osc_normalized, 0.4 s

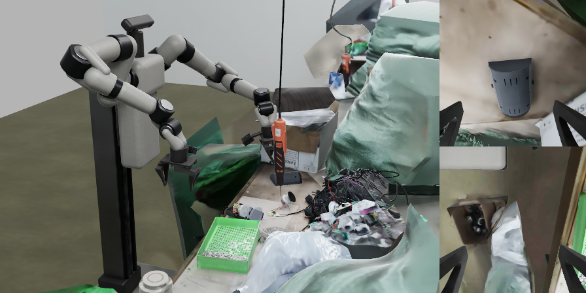R 274 -272 147, -5 3 -100, 100 3 -5, 89. L 467 173 108, 13 7 -99, -45 89 0, 89. Camera 933 -1644 832, -33 88 -34, 94 35 0

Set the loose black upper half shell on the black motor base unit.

[-0.003, -0.034, 0.000, 0.000, 0.000, 0.000, -0.97, 0.035, 0.000, -0.036, -0.002, -0.012, 0.035, -0.98]
